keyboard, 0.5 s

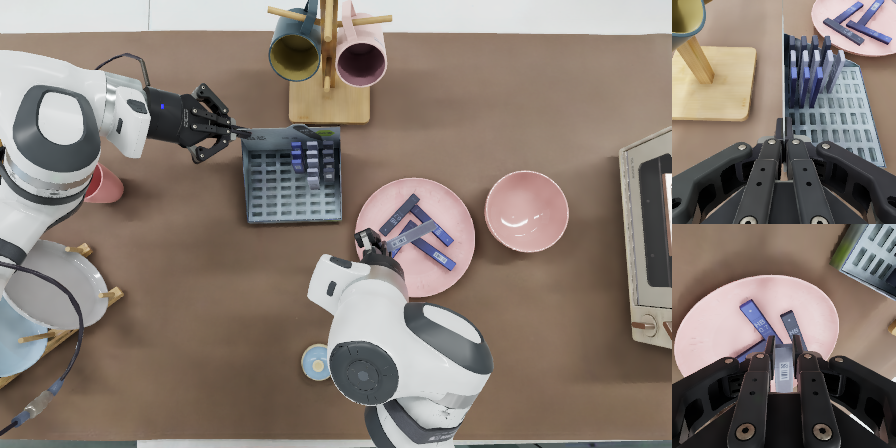R 81 754 43, 15 91 39, -44 -29 85, 18. L -158 724 242, 77 63 1, 2 0 -100, 3. Camera 854, 0 99 12, 100 0 0

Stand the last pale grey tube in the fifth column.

R> a27 r16 s3 i13 e13 j7 x18 L> x3
